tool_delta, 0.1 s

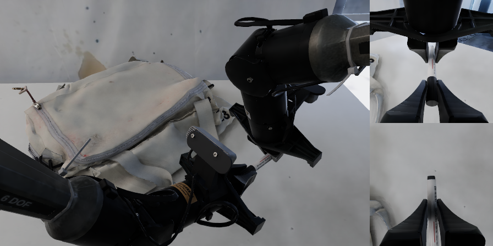R 159 334 328, 33 92 23, 61 -2 -79, 12. L 98 341 281, 76 28 59, 61 1 -79, 14. Camera 449, -1 63 78, 100 1 0

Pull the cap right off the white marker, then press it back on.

R489497497502494499488 L502499500501502500486
